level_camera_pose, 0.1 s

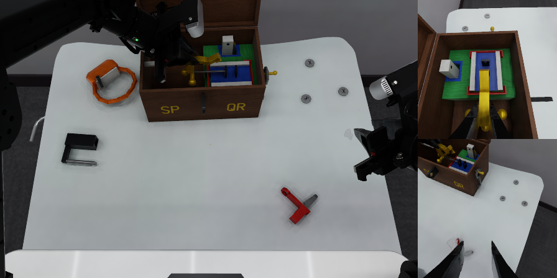R 235 470 238, -33 71 62, 88 0 47, 30. L -30 553 432, 73 68 3, 4 0 -100, 12. Camera 691, 0 90 43, 100 0 0
R559618309467571562588500547030 L492638358573568503504500400012

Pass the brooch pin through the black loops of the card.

L496638358573568503504501400000
